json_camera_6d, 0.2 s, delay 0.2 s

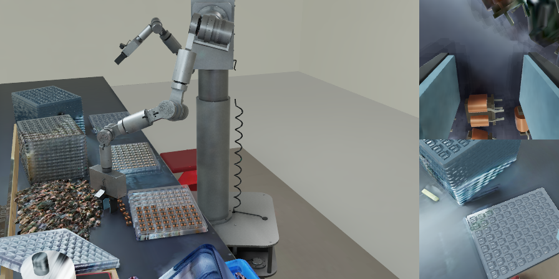R -480 -428 2579, -72 63 29, 5 -37 93, 82. L -377 256 1823, 0 94 34, -79 -21 58, 34. Base. Camera 885, 0 -94 -34
{"right": {"position": [-0.480, -0.428, 2.579], "rotation": [-0.692, -0.684, -0.231, 0.053, -0.368, 0.928], "gripper": 0.082}, "left": {"position": [-0.377, 0.256, 1.823], "rotation": [-0.615, 0.264, -0.743, -0.789, -0.209, 0.578], "gripper": 0.034}, "base": [0.000, 0.000, 0.000]}

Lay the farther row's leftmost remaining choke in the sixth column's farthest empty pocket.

{"right": {"position": [-0.480, -0.428, 2.579], "rotation": [-0.693, -0.683, -0.231, 0.054, -0.368, 0.928], "gripper": 0.082}, "left": {"position": [-0.370, 0.255, 1.829], "rotation": [-0.617, 0.262, -0.742, -0.787, -0.210, 0.580], "gripper": 0.035}, "base": [0.000, 0.000, -0.001]}
